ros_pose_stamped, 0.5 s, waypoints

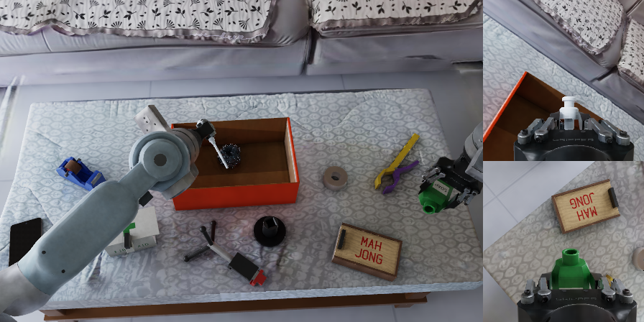R 510 -426 139, 1 12 -99, 63 77 10, 54. L 686 50 174, 69 -20 -70, 29 -81 51, 28. Camera 116 -3 967, 52 -2 -85, -5 -100 0
right_pose: {position: {x: 0.5102, y: -0.4256, z: 0.1394}, orientation: {x: -0.335, y: -0.940, z: -0.057, w: 0.015}}
right_gripper: {position: 0.0539}
left_pose: {position: {x: 0.6861, y: 0.0497, z: 0.1741}, orientation: {x: 0.891, y: 0.235, z: 0.333, w: 0.200}}
left_gripper: {position: 0.0276}

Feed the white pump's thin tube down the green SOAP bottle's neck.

right_pose: {position: {x: 0.5139, y: -0.3043, z: 0.1608}, orientation: {x: -0.524, y: -0.822, z: -0.140, w: 0.175}}
right_gripper: {position: 0.0133}
left_pose: {position: {x: 0.6417, y: 0.0034, z: 0.2557}, orientation: {x: 0.801, y: 0.022, z: 0.467, w: 0.374}}
left_gripper: {position: 0.0000}
